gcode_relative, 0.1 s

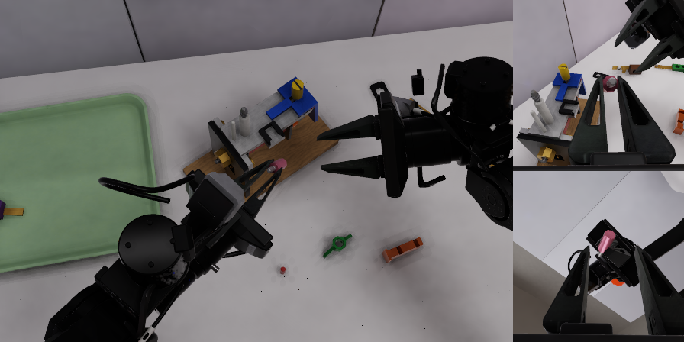R 331 -75 256, 10 97 -21, -69 -9 -72, 36. L 313 -1 262, 64 -76 -8, -77 -64 -9, 11. Camera 71 47 912, 36 -5 -93, -14 -99 0

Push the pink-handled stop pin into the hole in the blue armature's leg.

T1 G91 G1 X-1.5 Y0.8 Z1.8 A0.6 B3.0 C-0.6 S34.5
T2 G91 G1 X0.0 Y0.0 Z0.0 A0.0 B0.0 C0.0 S0.0
